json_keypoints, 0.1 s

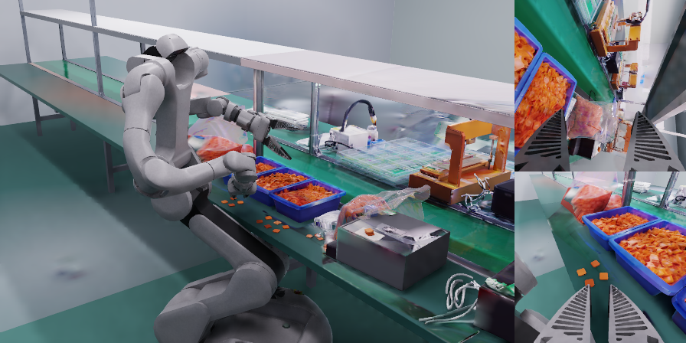R 191 127 67, -35 70 -62, 90 44 -1, 31. L 371 246 257, 94 -3 -34, 34 1 94, 119. Camera 908 -1672 869, -32 88 -34, 94 34 0
{"right": {"points": [232.8, 42.9, 142.0, 168.0, 115.6, 67.4, 213.6, 138.0, 67.0]}, "left": {"points": [258.2, 250.1, 298.6, 394.7, 246.6, 322.6, 347.0, 245.6, 192.2]}}

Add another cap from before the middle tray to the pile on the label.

{"right": {"points": [198.5, 79.3, 123.0, 125.4, 144.5, 48.9, 169.7, 172.8, 48.7]}}
